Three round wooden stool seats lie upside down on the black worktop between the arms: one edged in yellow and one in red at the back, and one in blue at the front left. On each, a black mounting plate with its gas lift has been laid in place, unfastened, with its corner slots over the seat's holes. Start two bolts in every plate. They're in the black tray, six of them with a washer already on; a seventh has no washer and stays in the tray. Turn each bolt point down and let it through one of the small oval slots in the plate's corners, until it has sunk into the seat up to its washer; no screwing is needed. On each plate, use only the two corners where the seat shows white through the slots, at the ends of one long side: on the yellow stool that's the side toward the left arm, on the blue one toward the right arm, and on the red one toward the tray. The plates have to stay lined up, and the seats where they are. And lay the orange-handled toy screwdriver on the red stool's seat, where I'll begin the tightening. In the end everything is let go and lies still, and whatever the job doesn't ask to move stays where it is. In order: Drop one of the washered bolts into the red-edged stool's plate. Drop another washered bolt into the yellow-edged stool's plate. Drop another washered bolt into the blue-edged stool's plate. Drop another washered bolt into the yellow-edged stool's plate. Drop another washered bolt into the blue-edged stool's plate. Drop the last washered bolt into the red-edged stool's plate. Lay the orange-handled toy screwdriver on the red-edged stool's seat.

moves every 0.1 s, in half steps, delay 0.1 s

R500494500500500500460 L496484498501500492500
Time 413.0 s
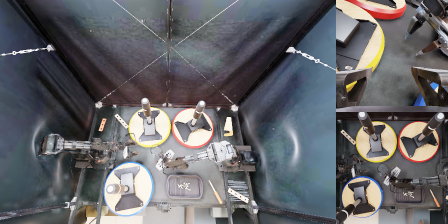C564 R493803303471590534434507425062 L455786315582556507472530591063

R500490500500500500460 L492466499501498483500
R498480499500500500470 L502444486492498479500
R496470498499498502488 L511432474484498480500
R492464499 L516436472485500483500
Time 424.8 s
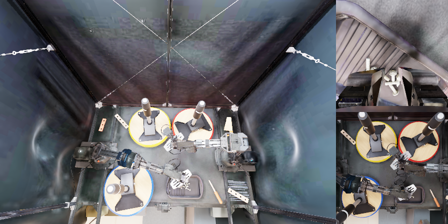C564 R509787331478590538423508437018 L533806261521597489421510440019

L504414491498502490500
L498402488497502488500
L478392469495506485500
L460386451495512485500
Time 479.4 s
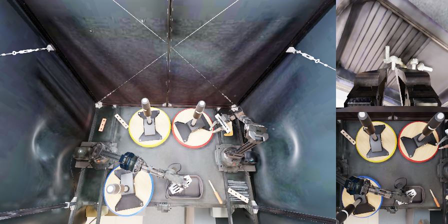C564 R582775346418536456544492411019 L530807251511598484415501447008

L497508503
L497506503
L497508503
L497504503
L498506504
L497506503
L498504504
L497504503
L503498503
hold
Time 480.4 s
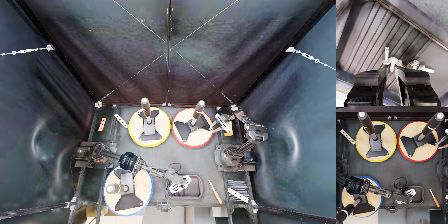C564 R582775346418536456544492411019 L529808251510598484415500447008

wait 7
L500498500501500498493
L500500500500500500493
hold
hold
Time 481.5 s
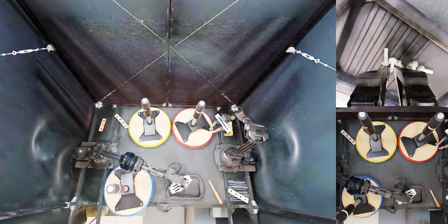C564 R582775346418536456544492411019 L529808252510598484415500447004

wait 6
L499492497
L500486500
L501468498
L503452497
L504444495497496492498
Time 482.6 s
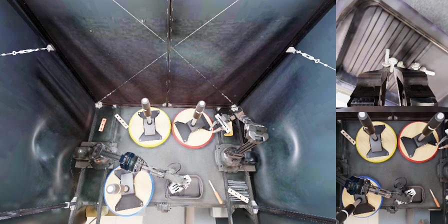C564 R582775346418536456544492411019 L528808252508599485415499448003

L504440495494492489498
L496444490487484484498
L488448486483476480498
L482462486480472476498
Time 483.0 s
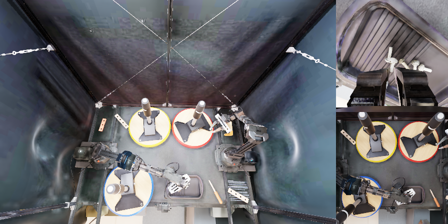C564 R582775346418536456544492411019 L527803252512598483419500442003

L478470484476470475498
L475482481476470475498
L475490481476470475498
L479500478480478481498
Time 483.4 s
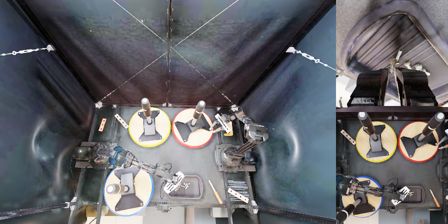C564 R582775346418536456544492411019 L522803252530592474433501426003

L486502481485484485498
L491504485489488489498
L497492488493494491498
L498490484496498494498
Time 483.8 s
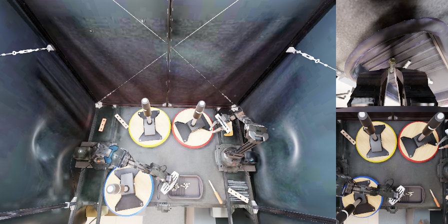C564 R582775346418536456544492411019 L520806251536589472439500421003

L501494487498500495498
L501494487
L500498489
L499504491
